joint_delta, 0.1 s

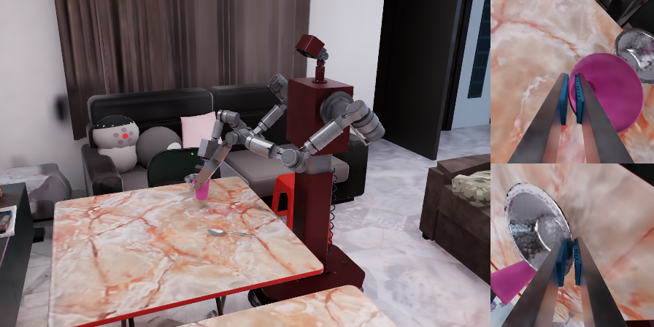R joints 135 -86 54 89 29 -96 -82, 464 -221 62, 36 25 -90, -74 -50 -44, 9. L joints -137 -105 149 -60 -28 61 -22, 551 -25 98, 37 -46 -81, -64 -76 14, 7. Camera 958 1674 834, -32 -88 -34, -94 35 0

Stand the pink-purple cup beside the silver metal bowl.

R482510500507500513491491 L504498501519501483507493
